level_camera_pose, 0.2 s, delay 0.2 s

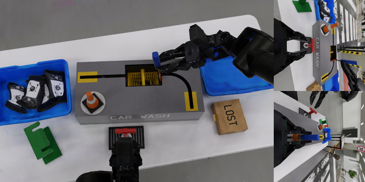R 79 917 458, -85 53 -2, -3 0 100, 24. L -36 982 188, -2 74 68, 100 1 2, 42. Camera 1118, 0 93 36, 100 0 0
R520729365415553498497500600024 L491745297498574568600501502042

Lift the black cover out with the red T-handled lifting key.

R520725365416554498497500600000 L491745297498574568600501502044
